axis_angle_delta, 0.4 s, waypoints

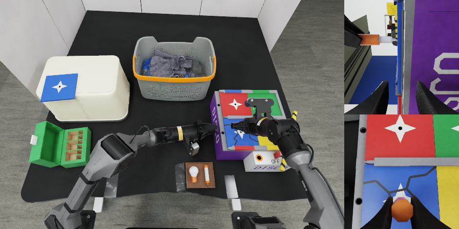R 334 -298 205, 52 1 -86, 1 -100 0, 18. L 352 -190 123, 17 -99 0, 1 0 -100, 29. Camera -4 -7 857, 50 -2 -87, 1 -100 2

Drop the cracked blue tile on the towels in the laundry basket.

right position: 0.0 -0.1 -0.2; rotation: -0.03 -1.00 0.00 1.0; gripper: 0.0
left position: 0.5 -0.6 0.3; rotation: -0.03 0.68 0.73 0.7; gripper: 2.8
